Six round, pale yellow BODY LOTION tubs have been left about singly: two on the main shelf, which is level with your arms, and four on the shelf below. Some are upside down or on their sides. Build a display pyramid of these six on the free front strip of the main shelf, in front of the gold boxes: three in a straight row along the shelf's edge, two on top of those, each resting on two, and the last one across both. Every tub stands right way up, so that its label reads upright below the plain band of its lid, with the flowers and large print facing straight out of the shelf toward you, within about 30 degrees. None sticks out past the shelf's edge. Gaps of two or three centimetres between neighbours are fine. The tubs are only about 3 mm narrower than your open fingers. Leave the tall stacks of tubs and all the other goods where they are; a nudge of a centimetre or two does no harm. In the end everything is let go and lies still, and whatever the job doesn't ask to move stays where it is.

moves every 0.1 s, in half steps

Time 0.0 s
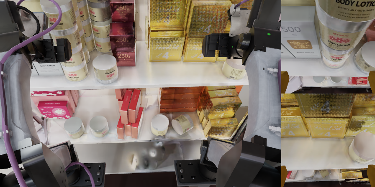C548 R563592384499557582600500501093 L430593379497557582600499504093

R505500507508496497500
R511502513515494493500
R525512516521492490500
R532510519527492486500
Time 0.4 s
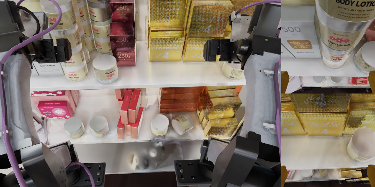C548 R567598384500557582600500500093 L430593379497557582600499504093

R543512518529492485500
R545516518530492483500
R547520518528492482500
R543522516526492482500
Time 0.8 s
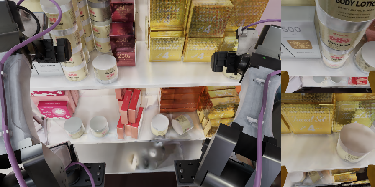C548 R576608385504552585600497497093 L430593379497557582600499504093

R543520514526492482500
R545522512526494482500
R548526506524494482500
R546528502522496482500
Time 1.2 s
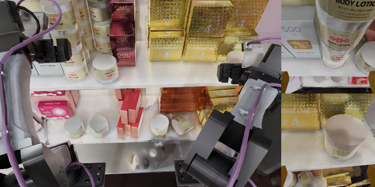C548 R583616384508548587600495494093 L430593379497557582600499504093

R530508505520494484500
R524502504517494485500
R524500502515496487500
R524510498511498489500
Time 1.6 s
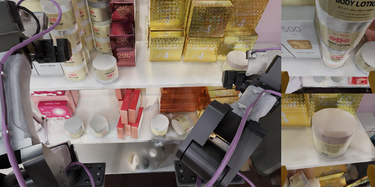C548 R589622383512544589599492491093 L430593379497557582600499504093

R520510504507496493500
R515502513507494495500
R515498515507492495500
R511492517507492495500
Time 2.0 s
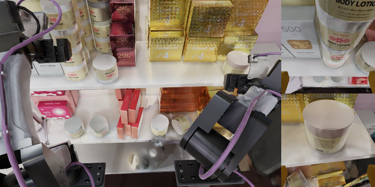C548 R592626383512545589599493490093 L430593379497557582600499504093

R508488521505492494500
R504484524504490496500
R506478527505490494500
R507468529507490493500
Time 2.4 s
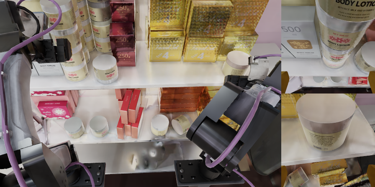C548 R593629384510548587599497491093 L430593379497557582600499504093

R504462524509490491500
R500464522511490491500
R498464518511490491500
R498466518511490491500
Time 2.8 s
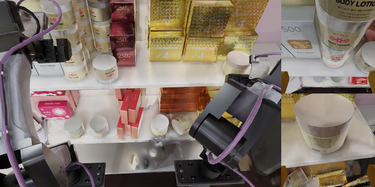C548 R593629385510548587600497491093 L430593379497557582600499504093

R498466518511490491500
R498466518509492491500
R499470514509492491500
R499478510507494495500
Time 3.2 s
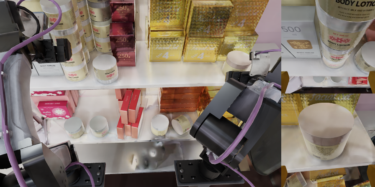C548 R593625387508545589600494494093 L430593379497557582600499504093

R500490504
hold
hold
hold
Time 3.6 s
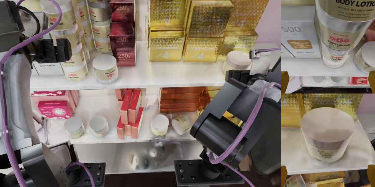C548 R593624387507544590600493495093 L430593379497557582600499504093

hold
R505500514498498502500
R509500533496496504500
R510504547493492505500
R507508553493490505500
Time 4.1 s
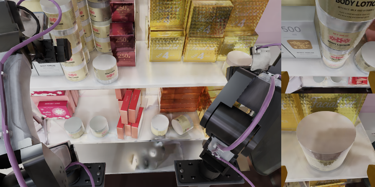C548 R595625393503546589600495499093 L430593379497557582600499504093

R506510547493492505500
R504512543493492505500
R501510536494494503500
R499510532496494504500
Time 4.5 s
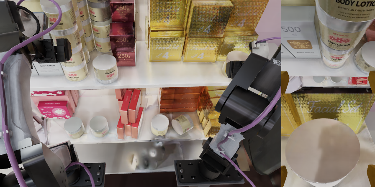C548 R596626400498548588600498504093 L430593379497557582600499504093

R495510530496494504500
R498512528496496504500
R498508520
R498508518496498502500
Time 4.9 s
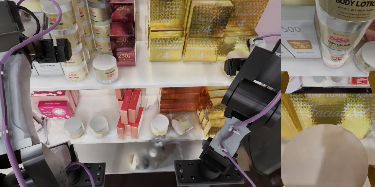C548 R595627404494549587600499507093 L430593379497557582600499504093

R499508516
R498508518496498502500
R497512516
R497512516496498502500
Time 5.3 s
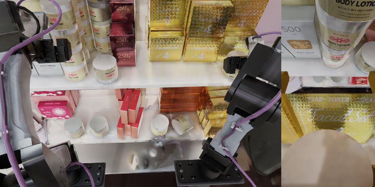C548 R595627407492549587600500510093 L430593379497557582600499504093

R497512516
R499510514
R499508508
R502508502
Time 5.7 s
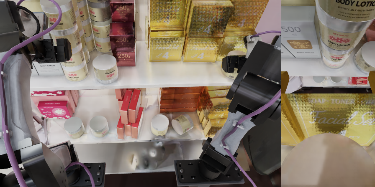C548 R594627409490550586599500511093 L430593379497557582600499504093

R504508500
R504508500
R504508500
R502506500
R502504500
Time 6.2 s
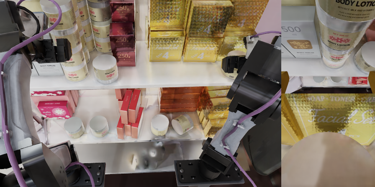C548 R594628409491550586599500511093 L430593379497557582600499504093

hold
hold
hold
hold
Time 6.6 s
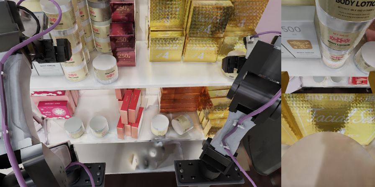C548 R595628409492551586600500510093 L430593379497557582600499504093

hold
R500500500500498502480
R500500500500498500480
R500500500500498500484
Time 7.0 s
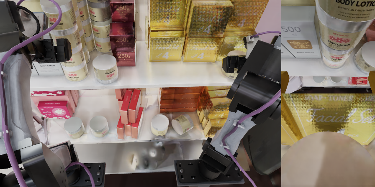C548 R595628409492551586600500510090 L430593379497557582600499504093

R500500500500498500484
R500500500500498500484
R498474500504496498490
R496448500508494497490
R498430496508498497490
R501414494510502495490
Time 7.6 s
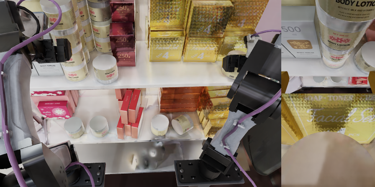C548 R594628409490553584599503510090 L430593379497557582600499504093

R501414494511514493490
R502414496511524493490
R490426495508538495490
R474440496504544498490
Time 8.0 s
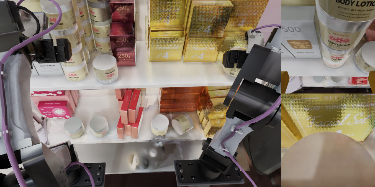C548 R593623408499556583600503499090 L430593379497557582600499504093

R457448492504550500490
R451460484502556502490
R453460482506560505490
R461452483510564503490
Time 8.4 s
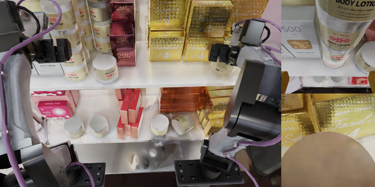C548 R582620408511560579599504484090 L430593379497557582600499504093

R467452485512568503490
R471456485512570503490
R471458483514572501490
R471452483516574497490
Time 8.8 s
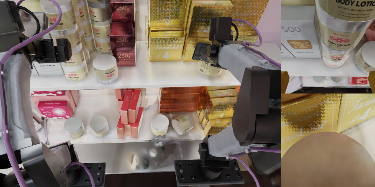C548 R567622406529565571591504459090 L430593379497557582600499504093

R469448487519574494490
R469454485519572492490
R474460482519570488490
R480464476520568484490
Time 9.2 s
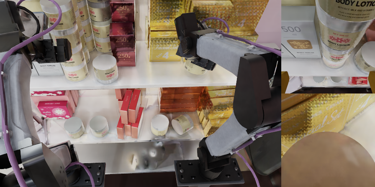C548 R555621407545564562579503439090 L430593379497557582600499504093

R488464475520564480490
R494462473520560476490
R506460472520558474490
R513456471521554472490
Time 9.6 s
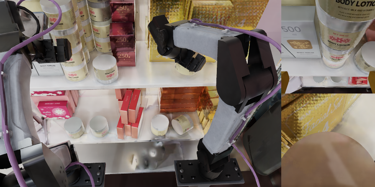C548 R547621407560561551564502423090 L430593379497557582600499504093

R521454470519550470490
R525452470517546467490
R528462478515538467490
R529472487513528469490
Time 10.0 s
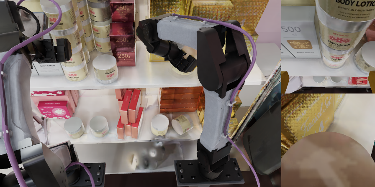C548 R544622407571557541546505412090 L430593379497557582600499504093

R529484489506518472490
R525486492504508474490
R523486494502504476490
R523478494502500476490
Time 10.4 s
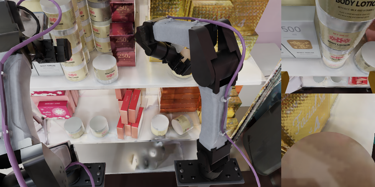C548 R544626407574556537541505409090 L430593379497557582600499504093

R523482492500500476490
R523484490500500478490
R521490488498500478490
R521494488496500480490
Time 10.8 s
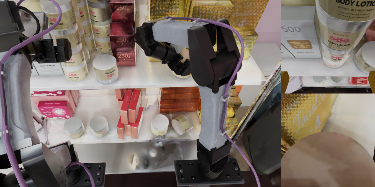C548 R544626408574556537541506409090 L430593379497557582600499504093

R521498486494500479490
R522502484494498481490
R522498482494498481490
R522498482494500481490
